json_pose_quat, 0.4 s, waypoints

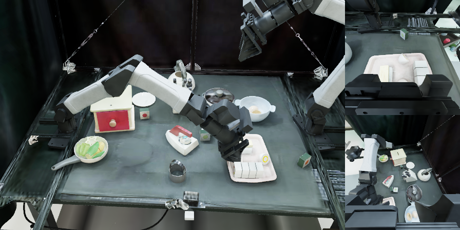R 46 -165 313, 11 74 -66, 99 -16 -1, 74. L -144 -153 18, -1 -73 -68, -100 1 0, 44. Camera -941 51 846, 78 1 -63, 1 -100 0
{"right": {"position": [0.046, -0.165, 0.313], "rotation": [0.271, -0.695, -0.589, -0.312], "gripper": 0.074}, "left": {"position": [-0.144, -0.153, 0.018], "rotation": [0.284, 0.643, -0.653, 0.282], "gripper": 0.044}}

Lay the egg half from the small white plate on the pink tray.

{"right": {"position": [0.046, -0.164, 0.313], "rotation": [0.271, -0.694, -0.589, -0.312]}, "left": {"position": [-0.143, -0.140, 0.065], "rotation": [0.282, 0.643, -0.656, 0.278]}}
